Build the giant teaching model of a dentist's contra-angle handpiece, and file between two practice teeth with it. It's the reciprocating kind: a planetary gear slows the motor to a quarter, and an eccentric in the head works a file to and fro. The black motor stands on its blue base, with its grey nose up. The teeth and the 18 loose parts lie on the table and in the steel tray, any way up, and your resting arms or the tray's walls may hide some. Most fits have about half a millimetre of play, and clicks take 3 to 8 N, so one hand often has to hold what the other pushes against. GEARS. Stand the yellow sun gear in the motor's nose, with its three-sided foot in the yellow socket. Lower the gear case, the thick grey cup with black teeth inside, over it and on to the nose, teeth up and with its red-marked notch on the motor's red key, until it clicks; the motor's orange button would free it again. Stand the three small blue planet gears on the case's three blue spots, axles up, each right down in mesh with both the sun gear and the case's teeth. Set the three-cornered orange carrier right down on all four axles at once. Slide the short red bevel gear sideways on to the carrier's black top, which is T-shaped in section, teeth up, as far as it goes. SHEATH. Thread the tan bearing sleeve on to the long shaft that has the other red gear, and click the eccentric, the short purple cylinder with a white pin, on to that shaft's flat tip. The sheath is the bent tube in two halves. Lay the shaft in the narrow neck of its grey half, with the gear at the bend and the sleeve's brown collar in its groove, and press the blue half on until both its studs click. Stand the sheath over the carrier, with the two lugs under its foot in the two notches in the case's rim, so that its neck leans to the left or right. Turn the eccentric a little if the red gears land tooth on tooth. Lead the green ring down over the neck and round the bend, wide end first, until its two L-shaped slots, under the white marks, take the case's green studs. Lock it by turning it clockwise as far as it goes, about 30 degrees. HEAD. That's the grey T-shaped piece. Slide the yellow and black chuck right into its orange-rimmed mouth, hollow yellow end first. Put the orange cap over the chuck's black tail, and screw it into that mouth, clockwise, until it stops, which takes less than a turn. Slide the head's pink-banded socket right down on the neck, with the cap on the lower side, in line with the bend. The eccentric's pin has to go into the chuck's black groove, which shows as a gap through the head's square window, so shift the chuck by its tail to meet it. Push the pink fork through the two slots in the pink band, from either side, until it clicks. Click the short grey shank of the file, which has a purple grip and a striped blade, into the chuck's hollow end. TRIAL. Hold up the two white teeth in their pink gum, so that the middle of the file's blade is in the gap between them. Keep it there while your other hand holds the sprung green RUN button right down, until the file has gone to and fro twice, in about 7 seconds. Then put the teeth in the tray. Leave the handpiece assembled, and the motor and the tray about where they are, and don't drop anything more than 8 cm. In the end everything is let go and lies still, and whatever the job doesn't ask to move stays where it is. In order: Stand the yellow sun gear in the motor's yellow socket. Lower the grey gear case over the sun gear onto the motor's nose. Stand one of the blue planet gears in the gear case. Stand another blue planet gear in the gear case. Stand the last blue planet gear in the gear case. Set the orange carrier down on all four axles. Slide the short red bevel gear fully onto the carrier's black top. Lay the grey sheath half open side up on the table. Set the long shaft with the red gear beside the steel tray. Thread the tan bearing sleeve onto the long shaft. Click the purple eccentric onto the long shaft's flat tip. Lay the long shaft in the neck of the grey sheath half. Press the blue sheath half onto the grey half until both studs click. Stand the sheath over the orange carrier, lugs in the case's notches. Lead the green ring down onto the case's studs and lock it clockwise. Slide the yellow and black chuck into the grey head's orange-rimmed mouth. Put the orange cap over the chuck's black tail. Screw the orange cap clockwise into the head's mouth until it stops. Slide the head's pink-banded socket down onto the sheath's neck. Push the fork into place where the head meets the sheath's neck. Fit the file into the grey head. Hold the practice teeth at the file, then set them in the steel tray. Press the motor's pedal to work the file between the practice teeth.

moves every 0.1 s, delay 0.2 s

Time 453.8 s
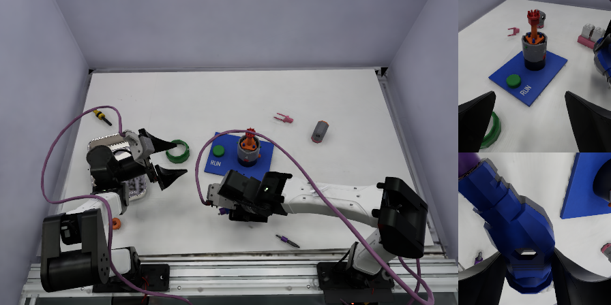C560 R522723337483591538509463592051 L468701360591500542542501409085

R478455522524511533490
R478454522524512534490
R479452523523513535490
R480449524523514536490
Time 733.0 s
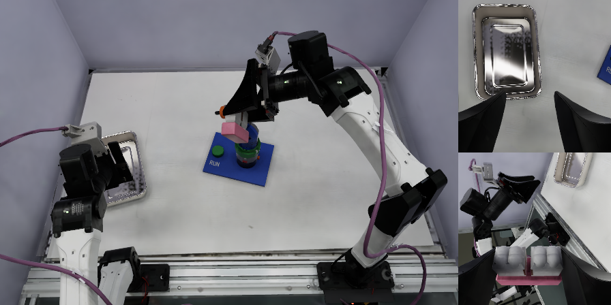C560 R500653359408540506539587531070 L426691347487556582596486525059

R465506510521496498490 L465482475494485505500
R457508508523495499490 L462479474494483506500
R453510509525495499490 L465482475492485505500
R459510510523497500490 L472488478492488504500
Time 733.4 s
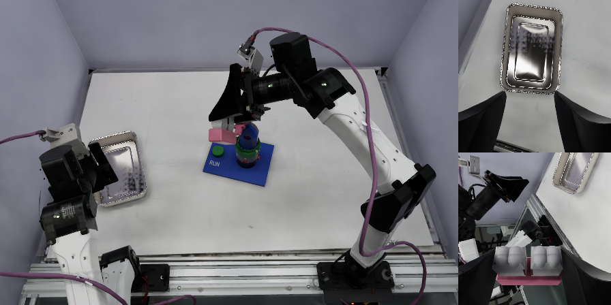C560 R492654358408540505538582544070 L417686341473558577591490540059

R456511512524497501490 L475489480493489503500
R456511513525498501490 L480490482494491503500
R455510513525498502490 L481489483495492503500
R452511512525498503490 L482488484495492503500
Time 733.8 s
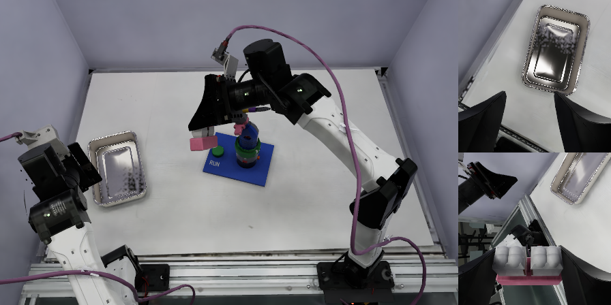C560 R481658356408539503534574559070 L408683336461561569585494553059

R451512511525499503490 L484490486495493503500
R450512513526499504490 L486490487495494502500
R449512513526500505490 L487491487496494502500
R449513513526500506490 L487491487496495502500
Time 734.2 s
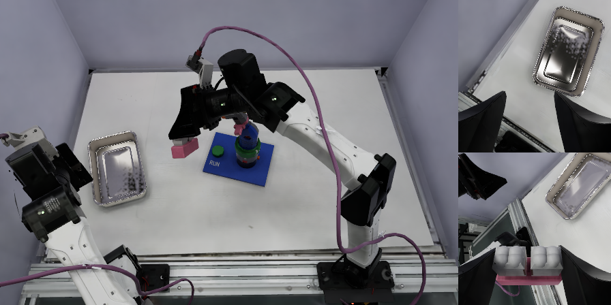C560 R468663356408538503528563572070 L404680333455562564580496560059

R449513513525501506490 L489491488497495503500
R462506514521502506490 L492492491497497502500
R462506514520503506490 L496494494498499502500
R461507513521503507490 L497494494498499502500
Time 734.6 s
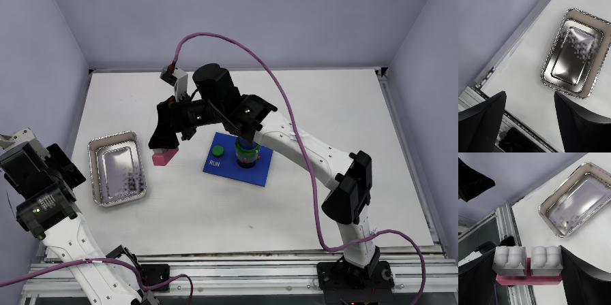C560 R455670355407536504523551583070 L400679330451563560576498565059

R455509513523503508490 L497495494
R463507510519503507490 L498495494
R462511510518503506490 L497495495
R462510512519504507490 L498495496
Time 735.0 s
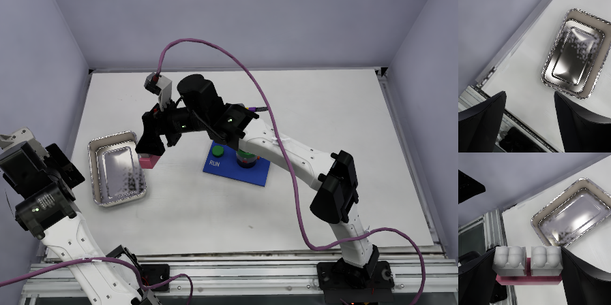C560 R446676356406532506520541589070 L400679330451564559576498565059

R457511514521505508490 L498497497
R466508511517505507490 L499499498
R466511509517504507490
R466511510517505508490
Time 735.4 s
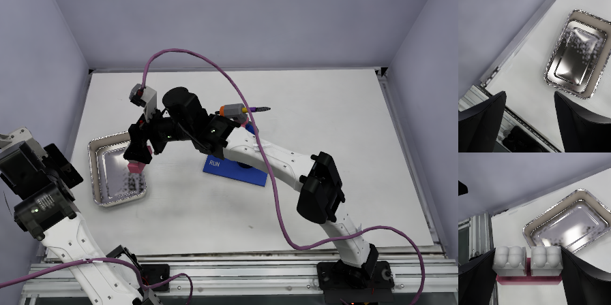C560 R436683356405530508518531593070 L399677329449563559576500565059

R461513513519505509490
R468508511516505508490
R469513509515505507490
R470514509516506508490
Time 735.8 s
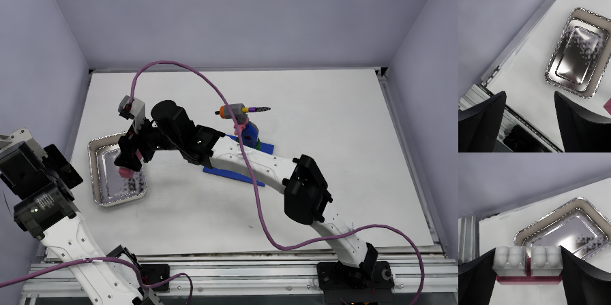C560 R428691356404527510516523596070 L399678329449564558576500565059

R467512511517506510490
R467518511517506509490
R470520510515506508490
R475516510514507508490
